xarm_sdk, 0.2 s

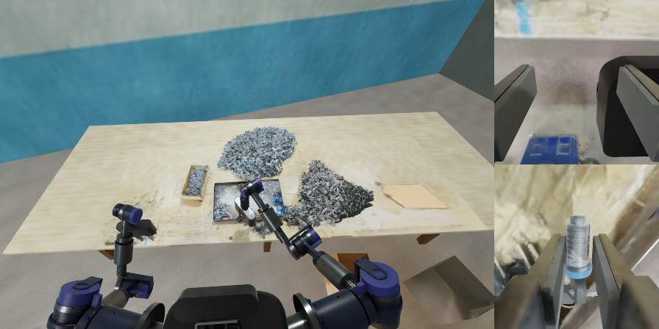R 515 -64 58, 0 0 -100, 85 53 0, 15. L 423 460 124, 3 -2 -100, 0 -100 2, 49. Camera -100 -60 1252, 67 -2 -75, -6 -100 -2
right.set_servo_cartesian([515.1, -63.9, 57.9, 179.9, 0.1, 122.3])
right.set_gripper_position(142)
left.set_servo_cartesian([423.5, 460.2, 123.6, 178.8, -1.8, -0.2])
left.set_gripper_position(461)

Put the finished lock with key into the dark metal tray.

right.set_servo_cartesian([514.6, -62.9, 67.3, 179.6, 0.0, 122.4])
right.set_gripper_position(118)
left.set_servo_cartesian([423.5, 460.2, 123.7, 178.8, -1.8, -0.3])
left.set_gripper_position(453)
